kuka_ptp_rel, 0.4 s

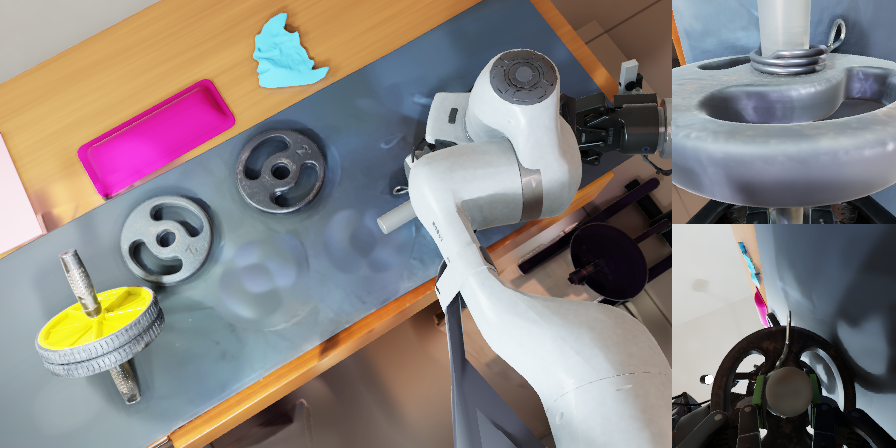R joints -65 41 37 -127 76 129 -48, 557 -360 73, 58 76 -30, -43 -3 -90, 38. L joints 110 -66 -135 -64 -50 116 -113, 558 -241 66, 1 -8 -100, 100 0 1, 28. Camera 390 119 1005, 22 -14 -97, -53 -85 0

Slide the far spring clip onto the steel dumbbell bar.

R: PTP_REL {A1 0.65, A2 -1.49, A3 0.26, A4 -1.05, A5 1.50, A6 1.72, A7 -0.82}
R: GRIP(0.0)
L: PTP_REL {A1 -0.08, A2 0.01, A3 -0.02, A4 0.01, A5 0.03, A6 0.01, A7 -0.10}
L: GRIP(0.3)
